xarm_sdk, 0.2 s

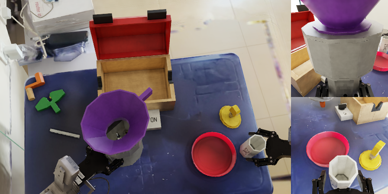R 320 -318 48, 29 80 -53, 94 -34 0, 67. L 358 62 130, 57 -81 -16, -82 -58 1, 54. Camera 153 12 988, 36 -5 -93, -14 -99 0
right.set_servo_cartesian([320.5, -318.2, 47.9, -179.7, -58.0, 69.8])
right.set_gripper_position(817)
left.set_servo_cartesian([357.6, 62.3, 129.5, 177.7, -81.0, -52.5])
left.set_gripper_position(654)

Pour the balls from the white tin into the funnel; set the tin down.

right.set_servo_cartesian([316.8, -328.6, 54.3, -179.6, -58.0, 69.8])
right.set_gripper_position(827)
left.set_servo_cartesian([357.9, 62.5, 129.7, 177.9, -81.0, -52.7])
left.set_gripper_position(464)
